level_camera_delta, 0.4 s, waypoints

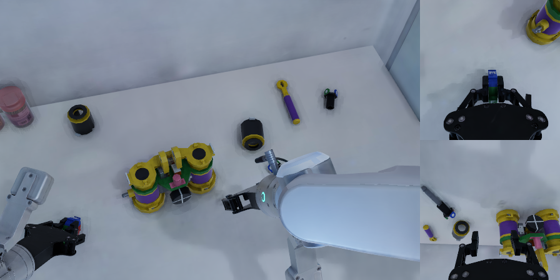R 61 633 303, -19 88 44, -91 0 -40, 48. L -241 693 271, 21 72 67, 96 -2 -28, 12. Camera 744, 0 84 54, 100 0 0

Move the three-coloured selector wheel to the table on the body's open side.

R529499507500500500501 L549469490502516500488
